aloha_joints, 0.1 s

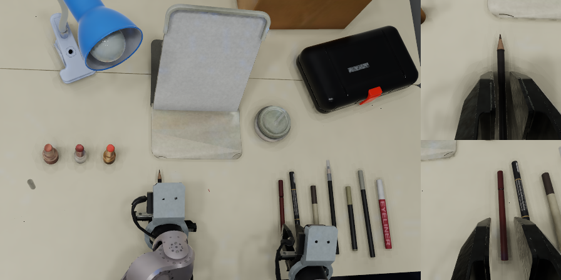R joints 9 -15 3 -53 45 66 -40, 237 -140 54, 79 -1 -61, -1 -100 0, 21. L joints -22 20 -27 -19 -60 47 59, 301 89 13, 74 2 -67, 4 -100 1, 16. Camera 142 206 874, 29 -23 -93, -2 -97 23
[-0.377, 0.349, -0.468, -0.334, -1.053, 0.826, 1.029, 0.20, 0.156, -0.259, 0.046, -0.929, 0.782, 1.146, -0.697, 0.25]

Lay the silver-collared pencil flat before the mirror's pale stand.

[-0.379, 0.351, -0.461, -0.327, -1.049, 0.824, 1.032, 0.18, 0.157, -0.258, 0.044, -0.931, 0.784, 1.144, -0.699, 0.27]
